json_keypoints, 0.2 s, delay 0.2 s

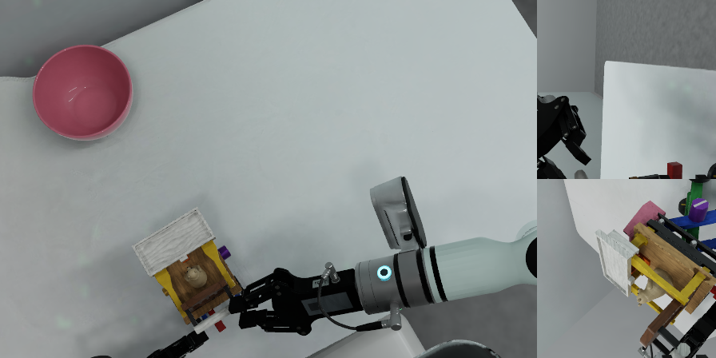R 204 47 210, 29 89 -35, -70 -6 -72, 20. L 206 120 131, 11 -93 -36, -4 35 -93, 22. Camera 171 35 949, 21 -11 -97, -47 -88 0
{"right": {"points": [170.2, -60.2, 252.0, 218.4, 48.0, 224.2, 190.3, 45.6, 195.3]}, "left": {"points": [193.4, 231.7, 173.7, 205.2, 127.8, 111.1, 207.0, 112.8, 150.7]}}

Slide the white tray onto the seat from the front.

{"right": {"points": [175.7, -42.0, 245.6, 223.9, 65.9, 217.3, 196.2, 63.7, 189.1]}, "left": {"points": [195.2, 208.1, 163.4, 206.9, 103.2, 103.2, 208.6, 89.7, 139.5]}}
